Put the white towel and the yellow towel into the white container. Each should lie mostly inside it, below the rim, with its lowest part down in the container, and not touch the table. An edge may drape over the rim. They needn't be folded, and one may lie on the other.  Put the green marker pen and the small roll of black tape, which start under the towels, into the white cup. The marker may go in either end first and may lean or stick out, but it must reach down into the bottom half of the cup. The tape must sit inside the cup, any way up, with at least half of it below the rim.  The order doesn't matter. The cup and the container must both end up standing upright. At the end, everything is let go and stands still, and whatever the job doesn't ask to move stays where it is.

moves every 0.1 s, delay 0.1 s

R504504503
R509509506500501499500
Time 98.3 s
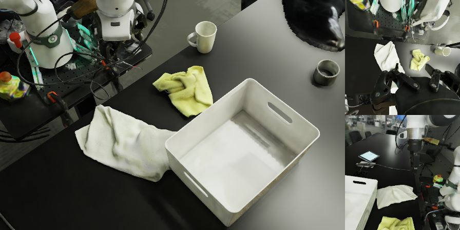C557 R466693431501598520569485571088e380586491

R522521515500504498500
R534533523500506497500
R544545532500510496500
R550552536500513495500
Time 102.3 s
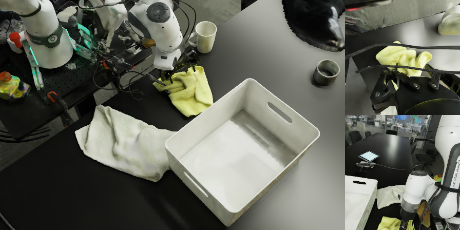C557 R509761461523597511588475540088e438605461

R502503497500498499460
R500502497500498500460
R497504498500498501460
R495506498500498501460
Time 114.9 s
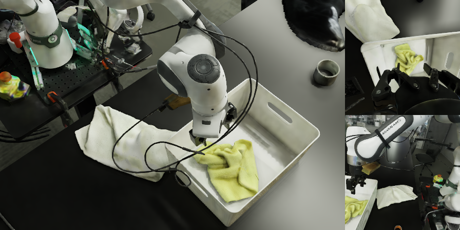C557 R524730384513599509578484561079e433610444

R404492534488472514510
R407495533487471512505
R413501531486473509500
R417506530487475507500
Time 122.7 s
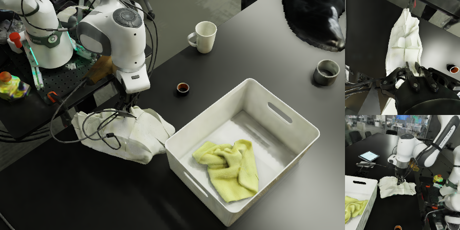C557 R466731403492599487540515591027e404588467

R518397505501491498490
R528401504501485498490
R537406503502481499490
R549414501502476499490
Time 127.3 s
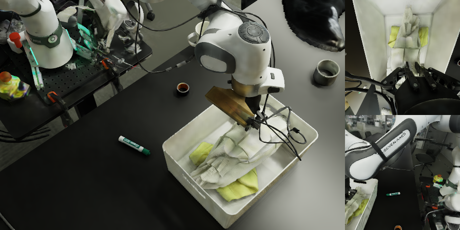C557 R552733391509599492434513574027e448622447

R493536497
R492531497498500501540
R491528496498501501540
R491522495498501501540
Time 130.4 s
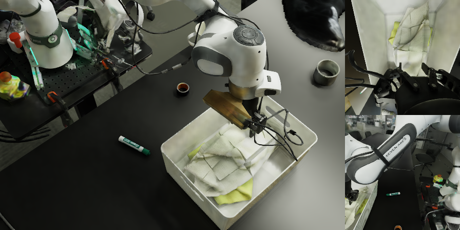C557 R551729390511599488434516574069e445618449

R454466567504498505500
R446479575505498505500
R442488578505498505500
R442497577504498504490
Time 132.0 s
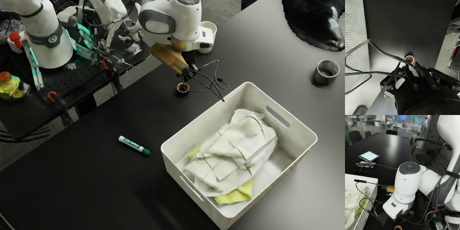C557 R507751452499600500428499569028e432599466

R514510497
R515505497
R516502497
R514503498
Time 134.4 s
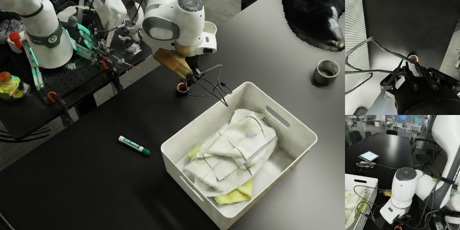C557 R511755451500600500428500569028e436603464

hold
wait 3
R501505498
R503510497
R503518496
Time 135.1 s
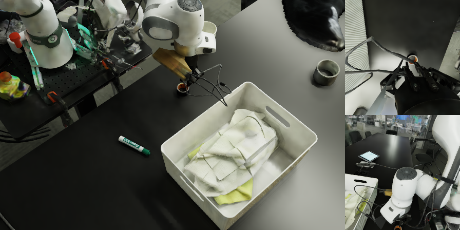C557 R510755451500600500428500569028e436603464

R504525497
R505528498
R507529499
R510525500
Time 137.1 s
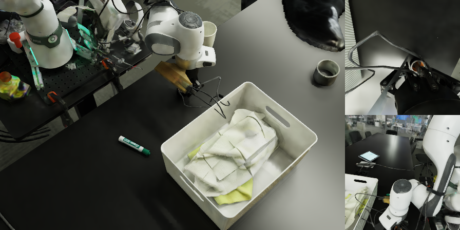C557 R512770450500600500428500569028e445612461

R499497500
R498497500500500500472
R498497500500500500472
R498497500500500500475
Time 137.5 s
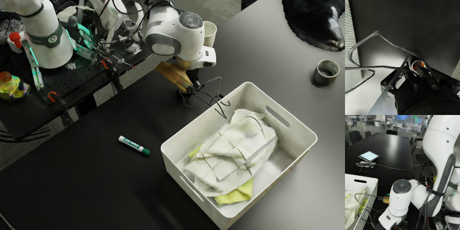C557 R512770450500600500428500569021e446612461

R498497500500500500484
R498497500500500500493
R498497500500500500493
R498497500500500500493
R498497500
R498497500
R497498500
R497498500
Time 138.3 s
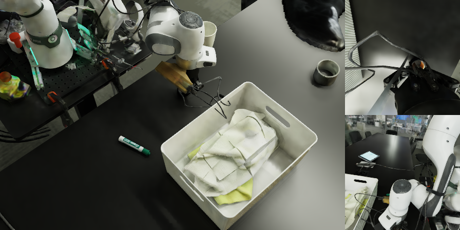C557 R512769450500600500428500569008e446612461

R497499500
R498499500
hold
hold
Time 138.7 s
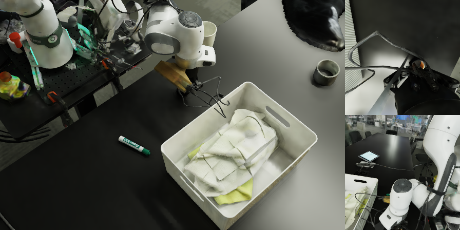C557 R511769450500600500428500569008e445611462

R500494500
R500487500
R502472505
R503459510
R507448527500498499493
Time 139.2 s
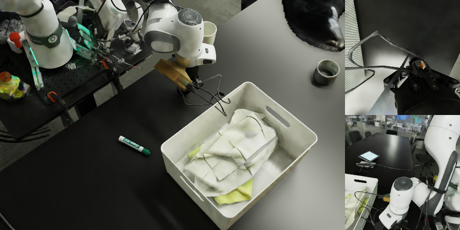C557 R512765450501600499428501569008e443609463

R511441542500497497493
R514441556500496493493
R515444564499495490493
R516450569499494488493
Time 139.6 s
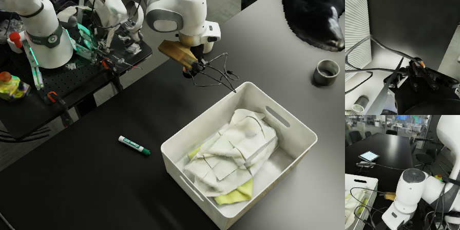C557 R519748463509600498425508566008e434600469

R519454570499493486493
R522460571499493485493
R524463570499493486493
R525470570499495489493
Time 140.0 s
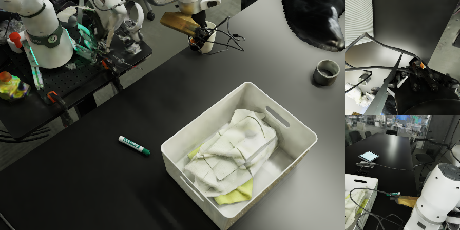C557 R525734484523597498422520559008e427595478

R526476569499496492493
R525488559500498495493
R526499550
R521509531
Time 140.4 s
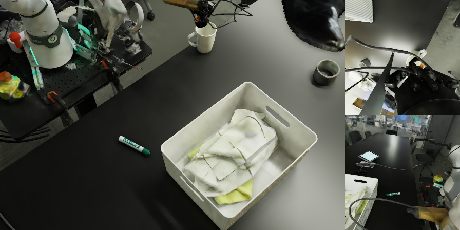C557 R529728504530595499421526556008e425594483

R518518517
R515518507
R514515504
R513510504
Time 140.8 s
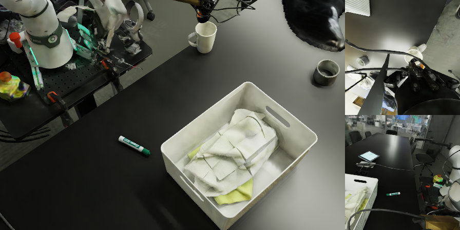C557 R531730507530595499422525557008e427595485

R512507505
R512506505
R511506505
R510506504
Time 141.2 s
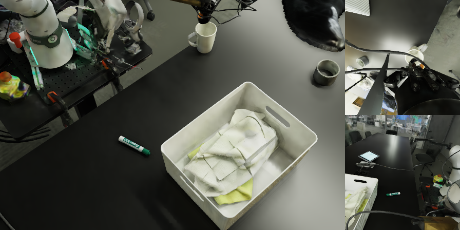C557 R532731507530595499422525557008e429596485

R507505503
R504504501
hold
hold
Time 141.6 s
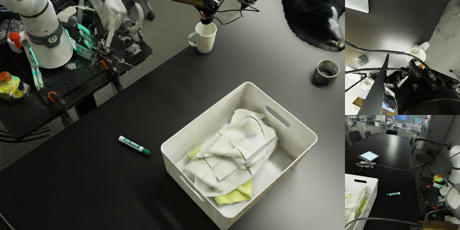C557 R534733508530595499422525557008e431597485

R498498499
R498497500
R498498500
R498498500
R498498500
R498498499
R498498499
R498498499
R498498499
R498498499
R498498499
R497499499
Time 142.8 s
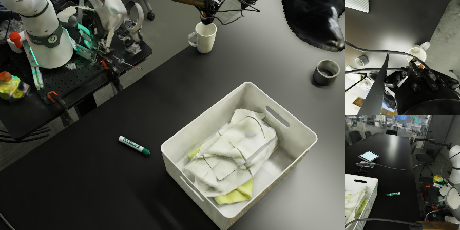C557 R535732508530595499422525557008e432597485

R497500499
R497500499
R498500499
hold
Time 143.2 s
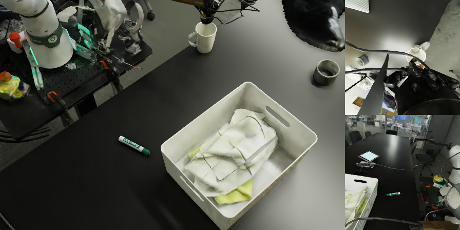C557 R534732508530595499422525557008e431597485

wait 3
R499508498
R499516496
R499529496
R501540497500501500493
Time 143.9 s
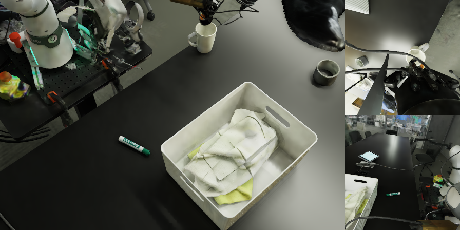C557 R533733507529596498422525557008e432597485

R504547502
R506550505
R509545507
R511539507
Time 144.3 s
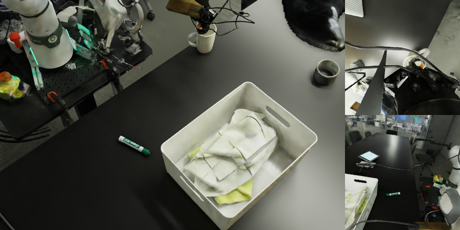C557 R530745505528596497422524558008e437601487

R513530506
R513523506
R513516506
R512511505
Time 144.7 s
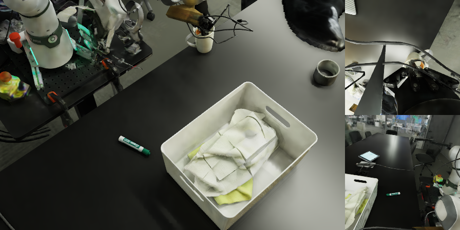C557 R531751505528596497422524558008e441605489

R511509505501499498514
R510508505501499498508
R510509505501499498507
R509509504
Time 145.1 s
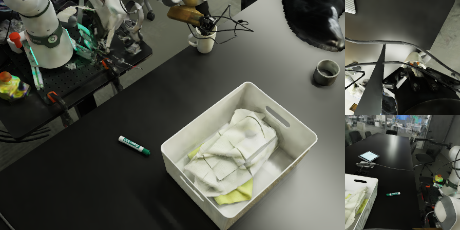C557 R531751506528596497422525558016e442606489

R507507503
R504504502
R502501501
hold
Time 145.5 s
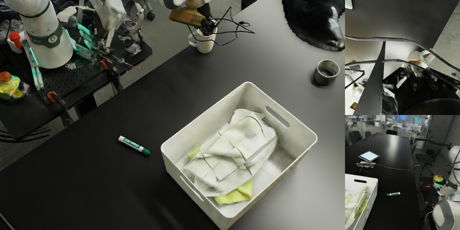C557 R533754507529596498422525557015e444608490

R499498500
R498498499
R498498499
R498498499
R498498499
R498498499
R498498499
R498498499
R498498499
R498498499
R498498499
R498498499
R498498499
R498499499
R498499499
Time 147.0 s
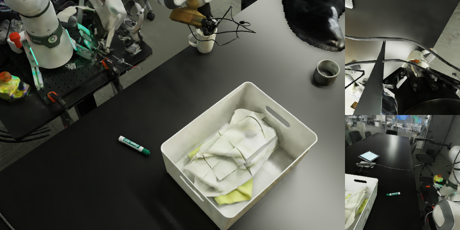C557 R534753507530595498422525557015e444608490

hold
hold
hold
hold
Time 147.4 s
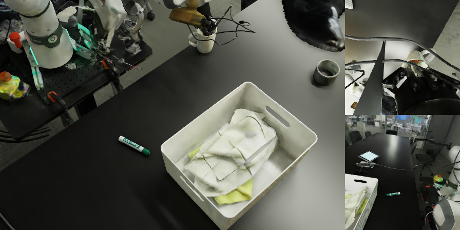C557 R533753507530595498422525557015e443607489

hold
R500493500
R500485500
R500469501
R499454501
R490448490
R481446479
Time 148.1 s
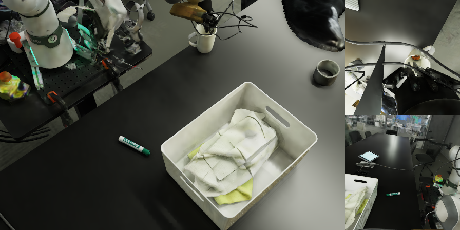C557 R535745507531595498423526558015e440603487

R464460459500502502500
R451473444501506503500
R442486435503514503500
R439494432504520503500
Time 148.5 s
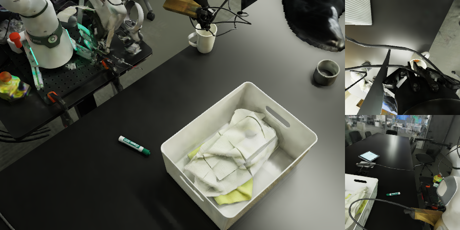C557 R525733492529596496426525563015e426594481

R441497434506526502500
R444498436507530500500
R447500435507534499509
R449501434508538498509
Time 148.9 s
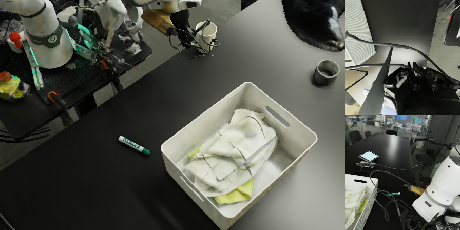C557 R509734473524597494443519580016e417590478

R450503434508541497512
R452504434508542496505
R453506434508542495510
R454508434508542494506
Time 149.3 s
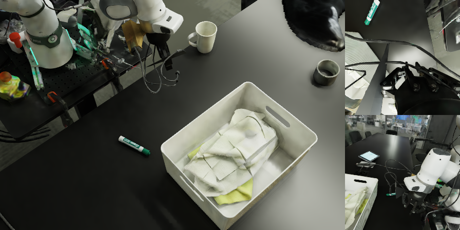C557 R491737449521597492484512598031e410588474

R454510433506541493510
R455511431505538494505
R455514429504534494510
R456518428503531494505
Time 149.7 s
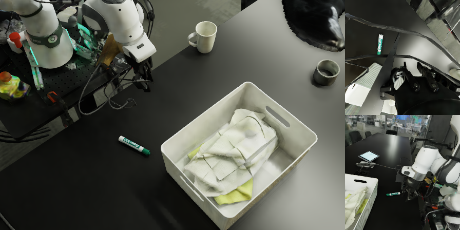C557 R477739432521597490522505597042e408588472

R458524427502525494508e507517436
R458531424502522495500e499523416
R463536427502517495500e493529404
R468540430502513495500e488534399
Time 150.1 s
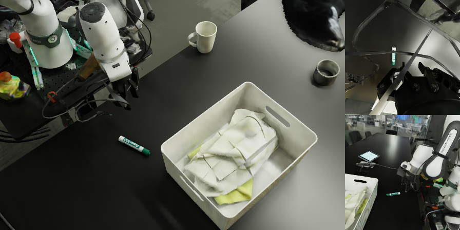C557 R464743417520597486542504591050e408589464

R482538446502509495500e488535408
R498534464502505495500
R512524482502502496500
R517515492501501497500
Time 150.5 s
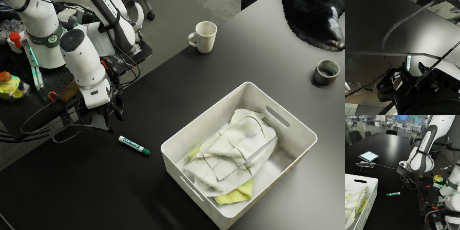C557 R453753402521597486550501587051e405595445

R516507495
R513503495
R511502495
R510502495
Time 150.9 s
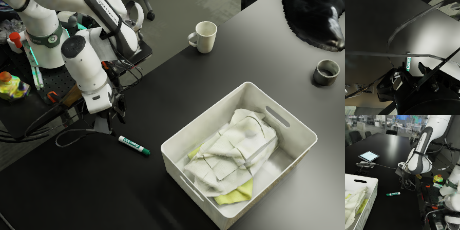C557 R455754401522597487550500586051e405598440

R509503496
R506503497
R503503498
hold
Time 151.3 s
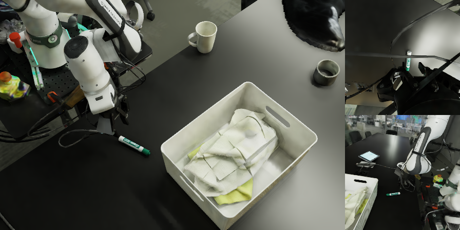C557 R458754401523596486551500586051e405599439

hold
hold
R498498500
R498498500
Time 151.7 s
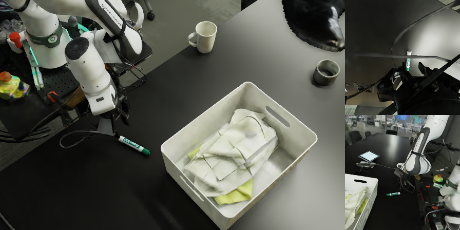C557 R458755400523596486551500586051e405600438

R498498500
R498498500
R498498500
R498498500
R498498500
R498498500
R498498500
R498498500
R498499500
R498500501
R498500502
R499500502
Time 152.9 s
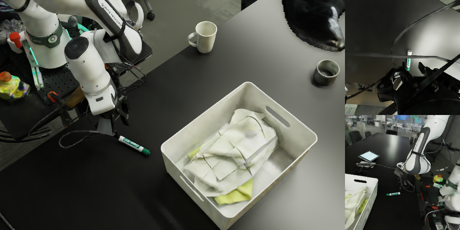C557 R458754400523596486551501586051e405599438

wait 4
R504506500
R506511498
R509522496
R513533495
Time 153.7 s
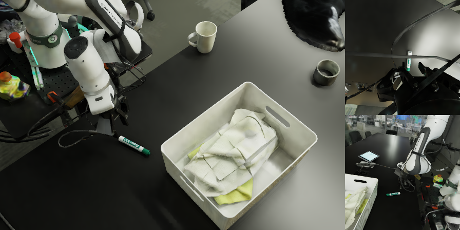C557 R457755400523596486551501586051e406601437

R515540494
R515544493
R513542493
R512539492
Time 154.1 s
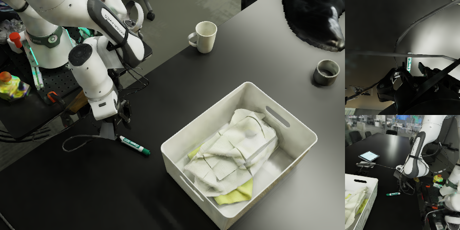C557 R459761400523597487551500586051e407605431

R511531493
R510524493
R509518494
R508513495
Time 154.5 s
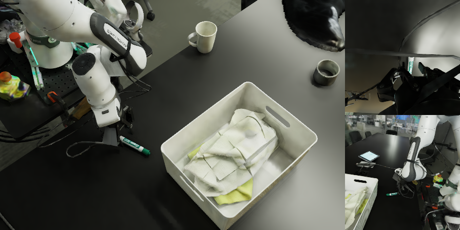C557 R460768399523597488551499586051e408612424

R507511496
R506510496
R505510496
R505510496
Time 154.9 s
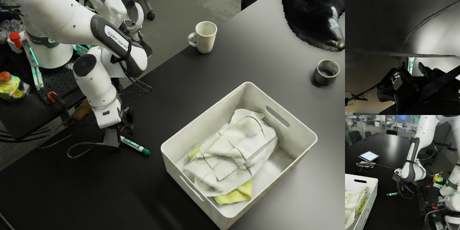C557 R460768399523597487551499586051e408613423

R505509497499499499460
R503508499499499499460
R502504499500500499460
R500501499500500500463
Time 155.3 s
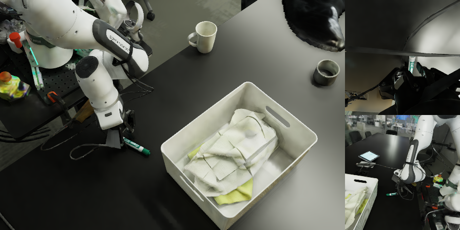C557 R462771398523596486550500587033e409616421

R499498499500500500472
R499497499500500500482
R499497500500500500483
R499497500500500500483
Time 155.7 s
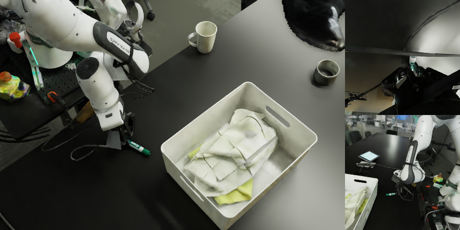C557 R462772398523596486550500586018e409617420

R499497500500500500483
R499497500
R499497501
R499497501
R500497501
R500497501
R500497502
R500498502
R499499503
R498500503
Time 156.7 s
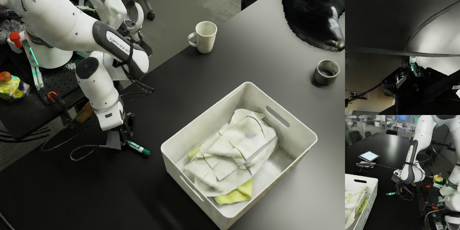C557 R462771397524596486550501586018e408617420

R498500503
hold
hold
hold
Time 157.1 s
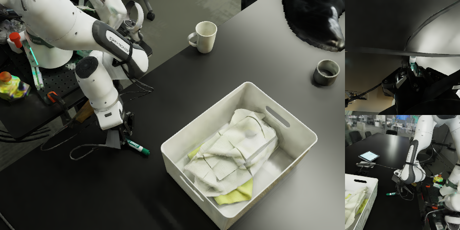C557 R461771398523596486550501587018e408616420

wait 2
R501492500
R501485500
R502468502501503501490
R503454505502505503490
R502457510502505506490
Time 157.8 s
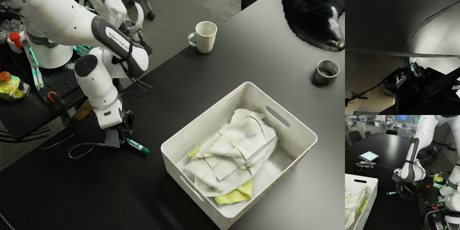C557 R461767399522597488553498585018e411611428

R507458512501505506490
R515457516501505504490
R522448528503512506490
R527445544507519510490
